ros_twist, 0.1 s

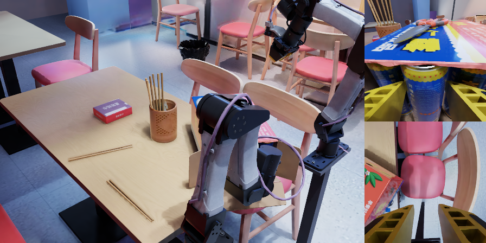R 274 -356 263, 44 -2 -90, -2 -100 1, 30. L 134 24 97, 88 -45 -12, -46 -89 -2, 49. Camera -406 728 729, 64 -58 -51, -67 -74 0

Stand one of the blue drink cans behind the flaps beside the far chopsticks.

right_twist: {linear: {x: 0.000, y: 0.000, z: 0.000}, angular: {x: 0.00, y: 0.00, z: 0.00}}
right_gripper: {position: 0.030}
left_twist: {linear: {x: 0.000, y: 0.000, z: 0.000}, angular: {x: 0.04, y: 0.01, z: 0.00}}
left_gripper: {position: 0.064}
